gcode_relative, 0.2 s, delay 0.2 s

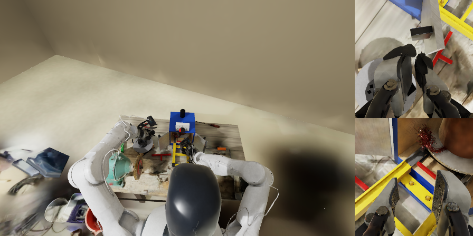R 553 23 119, 70 62 -34, 70 -70 14, 39. L 548 230 213, 43 -54 -72, -79 -62 0, 0. Camera -42 31 1106, 65 4 -76, 9 -100 2

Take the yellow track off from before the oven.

T1 G91 G1 X-4.9 Y-1.7 Z-6.8 A-5.6 B3.6 C5.2 S39.8
